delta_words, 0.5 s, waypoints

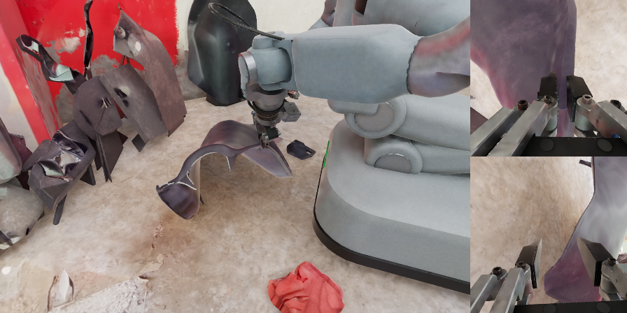R 174 676 1196, -30 48 -82, -40 -85 -35, 40. L 76 469 673, 3 92 40, 36 36 -86, 8. Camera 849, 0 60 80, 100 0 0

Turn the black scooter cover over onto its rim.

R right 13 down 37 away 35 tipaway 18 cw 1 tipright 12 open 7 L left 20 down 57 near 45 tipaway 2 cw 10 tipleft 10 close 8
